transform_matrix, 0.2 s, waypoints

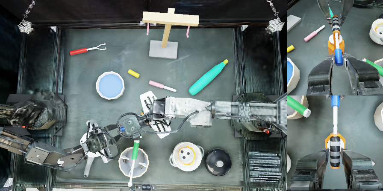R -6 -5 162, -13 28 -95, 90 43 0, 19. L -50 86 164, 39 -80 -47, -90 -44 1, 13. Camera -3 -5 843, 11 3 -99, 1 -100 -3
right matrix: -0.414 0.901 -0.133 -0.006 0.855 0.435 0.283 -0.005 0.313 0.003 -0.950 0.162; gripper: 0.019
left matrix: 0.213 -0.898 0.386 -0.050 -0.416 -0.440 -0.796 0.086 0.884 0.009 -0.467 0.164; gripper: 0.013

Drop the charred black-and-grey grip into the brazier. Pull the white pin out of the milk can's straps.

right matrix: -0.411 0.901 -0.137 -0.005 0.857 0.433 0.280 -0.006 0.312 -0.002 -0.950 0.160; gripper: 0.000
left matrix: 0.203 -0.902 0.382 -0.065 -0.422 -0.433 -0.797 0.121 0.884 0.001 -0.468 0.157; gripper: 0.000
